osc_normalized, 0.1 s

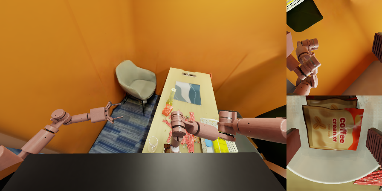R 204 -194 78, -3 -13 -99, 97 -23 0, 70. L 408 140 284, 22 -98 0, 80 18 57, 81. Base. Camera 60 0 795, 69 0 -73, -1 -100 0

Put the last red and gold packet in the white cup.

[0.000, 0.000, 0.000, 0.000, 0.000, 0.000, -0.74, 0.000, 0.000, 0.000, 0.000, 0.000, 0.000, -1.00, 0.000, 0.000, 0.000]
